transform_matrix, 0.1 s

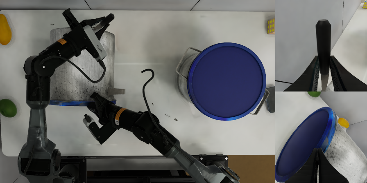R 294 168 257, 16 74 -65, 70 37 61, 0. L 546 121 320, 56 -66 -50, -81 -55 -17, 17. Camera 407 33 1097, -8 -2 -100, -1 -100 2
right matrix: -0.695 0.700 0.165 0.294 0.553 0.375 0.744 0.168 0.459 0.608 -0.648 0.257; gripper: 0.000
left matrix: 0.163 -0.814 0.558 0.546 -0.504 -0.555 -0.662 0.121 0.848 -0.174 -0.500 0.320; gripper: 0.017

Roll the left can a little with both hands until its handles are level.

right matrix: -0.696 0.701 0.157 0.296 0.558 0.389 0.733 0.166 0.452 0.598 -0.662 0.248
left matrix: 0.155 -0.802 0.577 0.566 -0.506 -0.566 -0.650 0.122 0.848 -0.192 -0.494 0.313; gripper: 0.000
